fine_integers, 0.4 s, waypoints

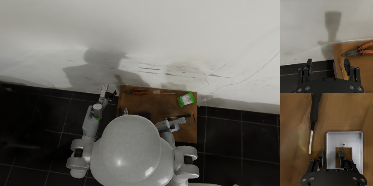R 259 -280 19, 21 -41 -89, -95 -30 -9, 35. L 453 230 186, 78 -13 -61, -16 -99 0, 69. Camera 38 -24 1435, 31 2 -95, 7 -100 0
25939,-27955,1944,22941,-17111,6326,3463,45344,23047,18587,27479,-2231,13428,6940

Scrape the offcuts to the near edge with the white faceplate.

26011,-28005,3522,22944,-17107,6329,3516,45343,23047,18586,27479,-2231,13428,6940
